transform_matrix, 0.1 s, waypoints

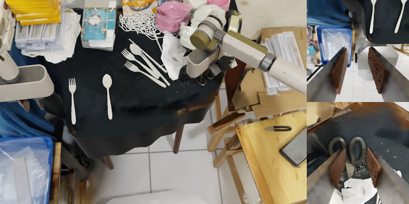R 614 -222 44, 0 0 -100, -57 82 0, 33. L 490 290 218, 0 1 -100, 0 -100 -1, 31. Camera 59 17 1119, 40 -5 -91, -13 -99 0
right matrix: -0.824 -0.566 -0.002 0.614 -0.566 0.824 0.001 -0.222 0.001 0.002 -1.000 0.044; gripper: 0.033
left matrix: 1.000 0.004 0.001 0.490 0.004 -1.000 0.007 0.290 0.001 -0.007 -1.000 0.218; gripper: 0.031

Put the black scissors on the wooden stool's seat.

right matrix: -0.824 -0.566 0.003 0.613 -0.566 0.824 0.000 -0.225 -0.003 -0.001 -1.000 0.044; gripper: 0.058
left matrix: 1.000 0.003 0.002 0.490 0.003 -1.000 0.001 0.290 0.002 -0.001 -1.000 0.217; gripper: 0.030
